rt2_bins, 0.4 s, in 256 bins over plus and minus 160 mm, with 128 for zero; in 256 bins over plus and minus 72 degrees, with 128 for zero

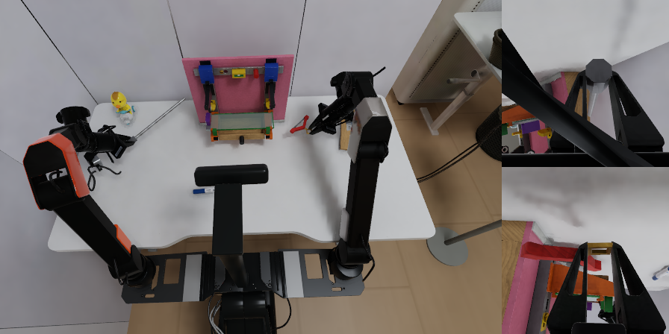R 405 -262 74, 7 49 -87, -100 4 -6, 19. L 389 366 80, 54 -38 -75, 73 66 19, 19. Camera -147 -32 806, 49 -1 -87, -5 -100 -1

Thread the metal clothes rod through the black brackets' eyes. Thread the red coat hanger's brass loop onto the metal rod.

0 80 159 194 113 96 172 239 121 135 166 164 74 95 239
